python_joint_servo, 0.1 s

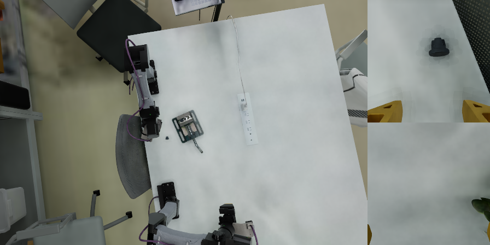R joints -13 78 97 -84 -6 -11, 275 -397 299, 43 1 -90, -1 -100 -2, 93. L joints -92 86 46 -35 9 21, -34 64 41, -17 -24 -96, -91 41 5, 45. Camera 127 -18 1262, 1 7 -100, 99 -17 0
right.servo_j([-0.235, 1.365, 1.696, -1.468, -0.110, -0.192])
right.gripper.move(0.093)
left.servo_j([-1.603, 1.508, 0.796, -0.607, 0.157, 0.371])
left.gripper.move(0.045)

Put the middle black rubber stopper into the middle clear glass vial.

left.servo_j([-1.504, 1.301, 0.447, -0.058, 0.394, 0.421])
